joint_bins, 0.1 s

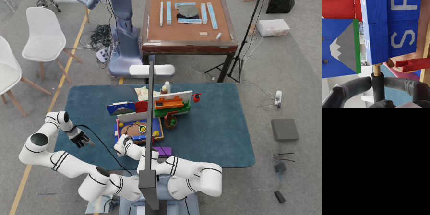R joints 162 -113 -34 -45 -156 40 34, 321 200 141, 96 9 -28, -28 -4 -96, 15, tips 3 100 116, -12 115 149, -15 79 83, -30 81 74, -49 81 77. L joints -41 -38 -27 -82 53 -56 322, 259 371 216, -27 -82 -50, 35 40 -85, 52, tips 7 86 130, 26 131 147, 27 71 84, 38 80 72, 51 86 60. Camera -151 -24 1290, 52 -2 -85, -4 -100 0

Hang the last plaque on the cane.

127 126 128 131 127 129 128 0 128 128 128 128 128 128 128 128 128 128 128 128 128 128 128 128 128 128 128 128 128 128 145 128 128 128 128 128 128 128 128 128 128 128 128 128 128 128
